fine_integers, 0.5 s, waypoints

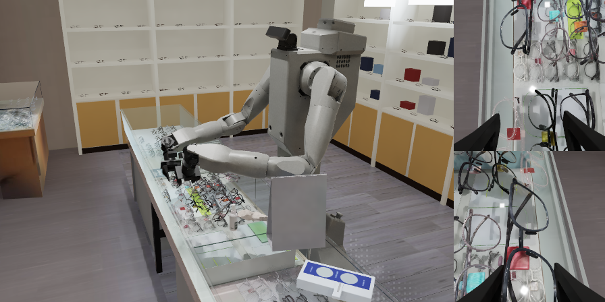R 628 -117 58, 4 81 -58, 100 -4 1, 45. L 608 62 113, 0 -55 -84, -100 0 0, 57. Camera 990 1709 877, -31 -89 -34, -94 33 0
62761,-11711,5847,-16855,-16285,-8754,4498,60815,6170,11273,18917,-18959,5636,5667

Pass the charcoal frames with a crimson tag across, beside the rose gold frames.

62801,-12297,4230,-16865,-16246,-8739,4122,60809,6197,11292,19017,-18936,5675,5704
